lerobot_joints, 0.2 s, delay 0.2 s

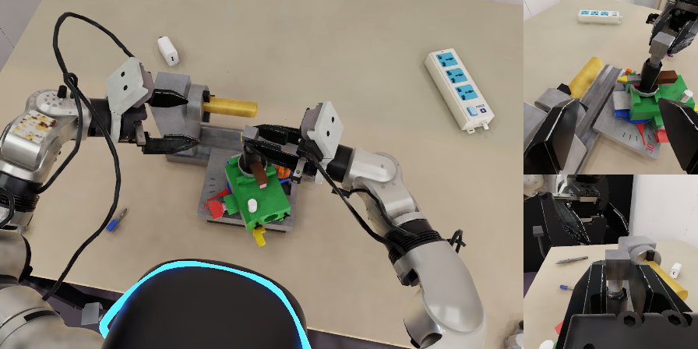R joints -73 -37 68 34 78 -13 55, 348 60 208, 6 100 0, 100 -6 0, 19. L joints -52 67 -15 8 -50 40 -58, 348 162 207, 49 -76 -43, -84 -55 2, 70. Camera 46 -38 710, 44 13 -89, 28 -96 0
{"right_j1.pos": -73.3, "right_j2.pos": -37.0, "right_j3.pos": 67.7, "right_j4.pos": 33.6, "right_j5.pos": 77.8, "right_j6.pos": -12.8, "right_j7.pos": 54.8, "right_grip.pos": 23, "left_j1.pos": -52.0, "left_j2.pos": 66.9, "left_j3.pos": -15.5, "left_j4.pos": 8.1, "left_j5.pos": -49.7, "left_j6.pos": 39.6, "left_j7.pos": -57.7, "left_grip.pos": 85}

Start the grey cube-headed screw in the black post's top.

{"right_j1.pos": -66.5, "right_j2.pos": -47.7, "right_j3.pos": 70.1, "right_j4.pos": -0.2, "right_j5.pos": 71.7, "right_j6.pos": -12.9, "right_j7.pos": 8.6, "right_grip.pos": 0, "left_j1.pos": -52.0, "left_j2.pos": 66.9, "left_j3.pos": -15.5, "left_j4.pos": 8.1, "left_j5.pos": -49.7, "left_j6.pos": 39.6, "left_j7.pos": -57.7, "left_grip.pos": 85}
